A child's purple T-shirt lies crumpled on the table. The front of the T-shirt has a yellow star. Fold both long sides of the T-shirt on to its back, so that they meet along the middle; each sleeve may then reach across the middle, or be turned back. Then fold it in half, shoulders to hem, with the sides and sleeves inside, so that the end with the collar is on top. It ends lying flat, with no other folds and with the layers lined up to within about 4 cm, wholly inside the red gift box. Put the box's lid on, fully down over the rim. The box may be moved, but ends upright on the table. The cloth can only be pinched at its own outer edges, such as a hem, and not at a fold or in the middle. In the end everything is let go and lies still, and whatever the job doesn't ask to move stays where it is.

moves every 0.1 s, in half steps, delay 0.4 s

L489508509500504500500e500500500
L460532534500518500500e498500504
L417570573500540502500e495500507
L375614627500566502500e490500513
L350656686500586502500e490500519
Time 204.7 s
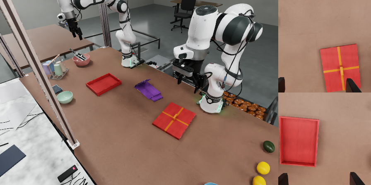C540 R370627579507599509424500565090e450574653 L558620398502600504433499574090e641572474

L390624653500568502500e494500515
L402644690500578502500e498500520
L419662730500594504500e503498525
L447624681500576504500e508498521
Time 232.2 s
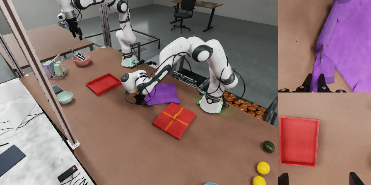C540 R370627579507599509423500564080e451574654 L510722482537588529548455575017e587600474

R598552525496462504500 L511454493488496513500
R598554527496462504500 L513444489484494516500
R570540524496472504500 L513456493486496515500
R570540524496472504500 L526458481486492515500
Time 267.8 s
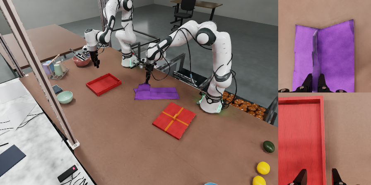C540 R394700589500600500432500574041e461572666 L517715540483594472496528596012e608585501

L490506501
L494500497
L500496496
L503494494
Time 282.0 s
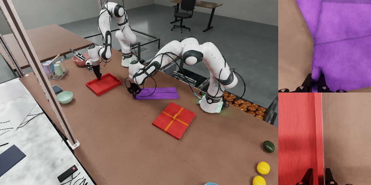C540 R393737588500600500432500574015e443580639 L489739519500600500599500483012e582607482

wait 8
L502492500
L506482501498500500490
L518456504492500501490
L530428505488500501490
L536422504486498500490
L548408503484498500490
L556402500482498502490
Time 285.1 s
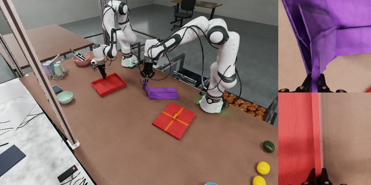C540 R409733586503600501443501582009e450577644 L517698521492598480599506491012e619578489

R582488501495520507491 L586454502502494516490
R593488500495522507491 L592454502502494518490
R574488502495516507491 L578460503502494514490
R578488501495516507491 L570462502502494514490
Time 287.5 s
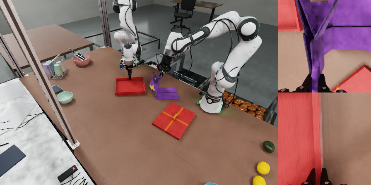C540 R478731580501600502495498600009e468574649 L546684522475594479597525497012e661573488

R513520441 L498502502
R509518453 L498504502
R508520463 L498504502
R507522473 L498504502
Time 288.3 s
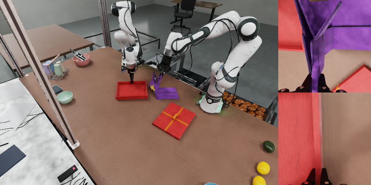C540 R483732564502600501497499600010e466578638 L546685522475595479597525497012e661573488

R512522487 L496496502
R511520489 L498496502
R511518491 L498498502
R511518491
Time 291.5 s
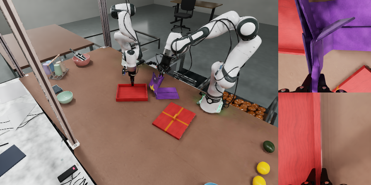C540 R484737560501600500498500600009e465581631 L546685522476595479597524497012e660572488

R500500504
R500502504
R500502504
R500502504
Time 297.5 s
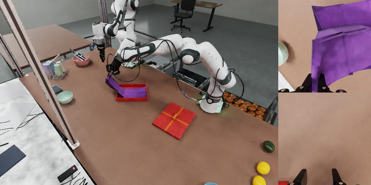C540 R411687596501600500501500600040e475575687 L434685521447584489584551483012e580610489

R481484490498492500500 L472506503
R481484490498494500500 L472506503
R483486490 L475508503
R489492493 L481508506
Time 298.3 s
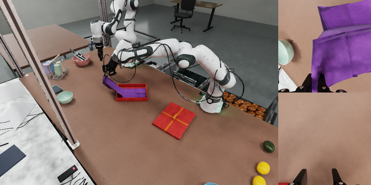C540 R407684596500600499499501600040e475575687 L427685520445583488583553483012e576618491

R498508498 L496506504
R498506496 L496504502
R498502496
hold
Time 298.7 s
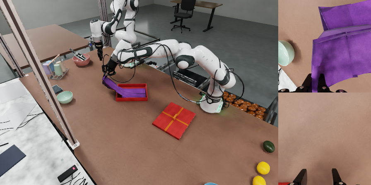C540 R407683596500600499498501600040e474575687 L426686521445583489583553482012e575620491

hold
hold
hold
hold
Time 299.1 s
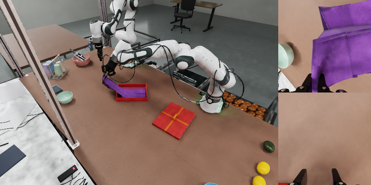C540 R407684596501600500499500600040e474574686 L425686521446583491583552482012e575621491

hold
L496500502
L491500505
L487500507
L483502510
L479502510
L479504510
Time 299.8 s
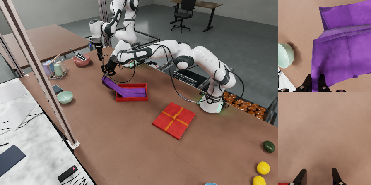C540 R407684596501600500499500600040e473574686 L425686521445583491583553482012e574622492

L481502506
L488502503
L492502501
L494502497
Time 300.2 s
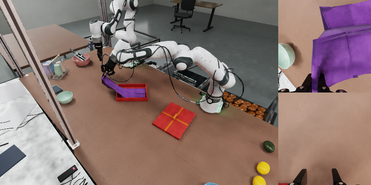C540 R407684596501600500499500600040e473574686 L423686523446583490583552482012e573624493

L496500498
hold
hold
hold
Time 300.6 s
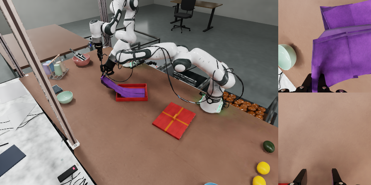C540 R407684596501600500499500600040e473574686 L422686523445583491583553482012e572627494

hold
hold
hold
hold
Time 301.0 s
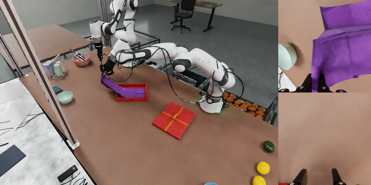C540 R407684596501600500498500600040e473574686 L422686523445583490583553482012e572628494

hold
L525498497498498500490
L549496493498496498490
L578494489497492494490
L603488481497488492490
R502502502 L612484474495486491490
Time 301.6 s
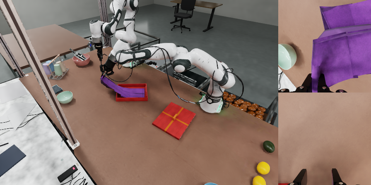C540 R407684596500600500498500600040e474574686 L421686523445583490583553482012e572628494

R502502502 L620484469495486491490
L627486466495486491490
L625490466495486493490
L629496466495486493490
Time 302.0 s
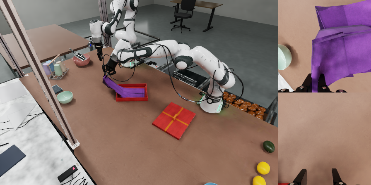C540 R407684595500600500498500600040e474574686 L428686524448585489585550484012e575621494

L630498469494486495490
L624500470494488495490
L624510474496488500490
L624518476496490504490
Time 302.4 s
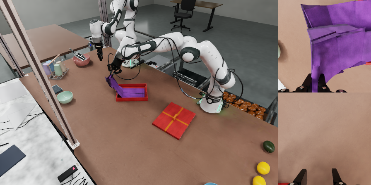C540 R407684596501600500499500600040e474574686 L443684522454587485589545489012e584605492

L615524477495490506490
L617532481497492508490
L617536483497492510490
L614536487499492510490
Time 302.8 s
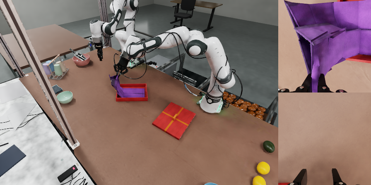C540 R407684596501600500499500600040e474574686 L455685521458589482591542493012e591597491

L616542489499494512490
L614544489498494514490
L610544490498496514490
L610550490500496514490
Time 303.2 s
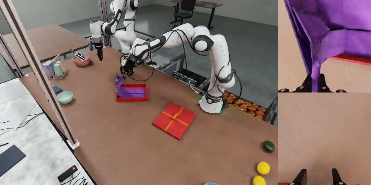C540 R407684596501600500499500600040e474574686 L469691520457588479590544497012e598590491

L608554492502498516490
L601552493502500516490
L603556496502500516490
L599554497502500514490
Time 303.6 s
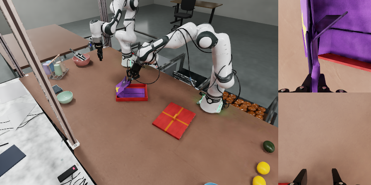C540 R407684596501600500499500600040e474574686 L479698520453585477588548499012e603586491

L589544498505500513490
L581538499505502511490
L572530500505502509490
L566526500505502509490
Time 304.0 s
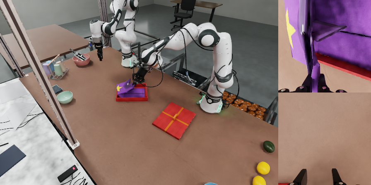C540 R407684596501600500499500600040e474574686 L488707519446581476583555500012e605585493

L563524499503502506490
L557518498504502504490
L555518498
L557522496502504500490
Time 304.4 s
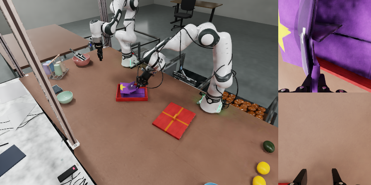C540 R407684596501600500499500600040e474574686 L495714519442577475580560500012e606585494

L559526497
L563528497502504500490
L564532499
L563530499
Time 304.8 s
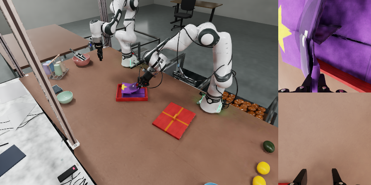C540 R407684596501600500499500600040e474574686 L497715519439575476578563501012e606585495

L560528501
L560526501
L558526501500504496490
L558526501500504496490
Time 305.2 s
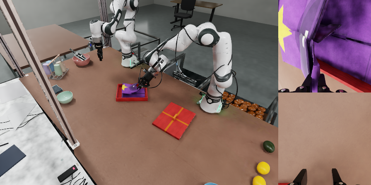C540 R407684596501600500499500600040e474574686 L497716519437574476576565502012e606585495

L558526503500504496490
L556524502501504494490
L548524499501504492490
L541526497501504492490
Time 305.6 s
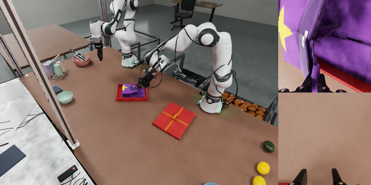C540 R407684596501600500499500600040e474574686 L498716519436573476575566502012e606585495

L535526496501502492490
L530526499501502494490
L526524505501502494490
L521522508501504494490
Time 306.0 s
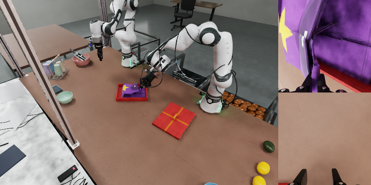C540 R407684596501600500499500600040e474574686 L501716519436573476575566501012e608584495

L521520510501504494490
L519520510503504494490
L519520510503504494490
L519520510503504494490
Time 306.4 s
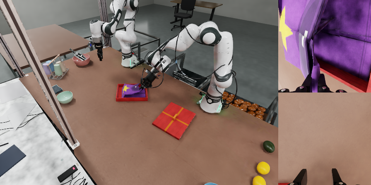C540 R407684596501600500499500600040e474574686 L502717518436573476575566501012e609583495

L517518512502504496490
L517518512502504496490
L515516514502504496490
L515516514502504496490
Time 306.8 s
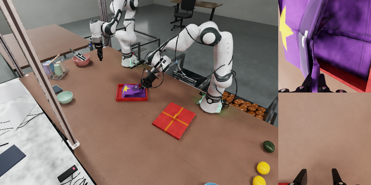C540 R407684596501600500499500600040e474574686 L503717517437573475576566501012e609583495

L512514515502504496490
L510512515
L508510515
L504508517
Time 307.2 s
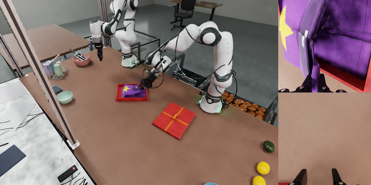C540 R407684596501600500499500600040e474574686 L503718517437574475576565501012e609583495

L499502510
L488494497
L485488492
L485488492
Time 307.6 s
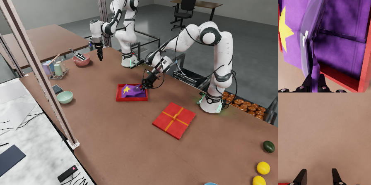C540 R407684596501600500499500600040e474574686 L506720519438575477577564501012e609583495

L487488490
L491492491
L495494491
L498496496
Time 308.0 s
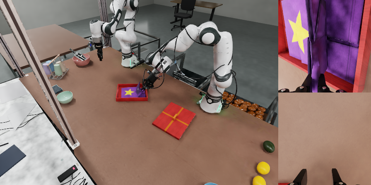C540 R407684596501600500499500600040e474574686 L506720520438576478577563500012e608584495

hold
hold
hold
hold
